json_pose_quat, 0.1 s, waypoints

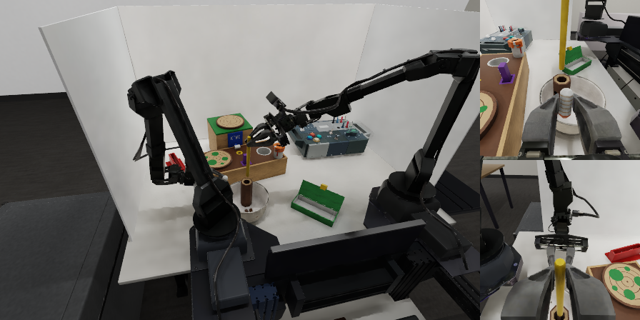R 202 161 275, 0 91 -41, 100 1 1, 11. L 202 255 133, -3 -97 -23, -100 3 1, 17. Camera -402 323 664, 79 -17 -59, -21 -98 0
{"right": {"position": [0.202, 0.161, 0.275], "rotation": [0.381, -0.591, -0.598, -0.384], "gripper": 0.011}, "left": {"position": [0.202, 0.255, 0.133], "rotation": [0.448, 0.546, -0.562, 0.430], "gripper": 0.017}}

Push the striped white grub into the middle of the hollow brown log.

{"right": {"position": [0.200, 0.124, 0.278], "rotation": [0.384, -0.590, -0.595, -0.388], "gripper": 0.000}, "left": {"position": [0.199, 0.212, 0.145], "rotation": [0.480, 0.520, -0.542, 0.454], "gripper": 0.011}}
